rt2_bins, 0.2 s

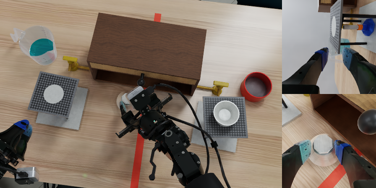R 322 43 56, 59 63 -51, 73 -69 0, 35. L 202 264 118, 92 -36 -15, -16 1 -99, 22. Camera 66 -31 899, 31 5 -95, 16 -99 0

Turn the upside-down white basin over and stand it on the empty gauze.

0 128 128 128 128 128 128 255 128 128 128 128 128 128 194
